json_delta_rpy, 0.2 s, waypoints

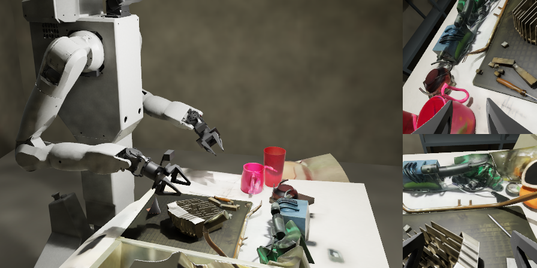R 447 -247 199, 93 0 -36, 0 -100 1, 89. L 451 145 187, 71 -59 -40, -70 -47 -54, 34. Camera 997 -1600 931, -31 88 -34, 94 34 0

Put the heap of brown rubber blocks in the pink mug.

{"right": {"position": {"x": 1.0, "y": 1.0, "z": 1.8}}, "left": {"position": {"x": 7.4, "y": -3.8, "z": 0.2}, "rotation": {"roll": 7.7, "pitch": -2.0, "yaw": -10.0}, "grip": 0.35}}
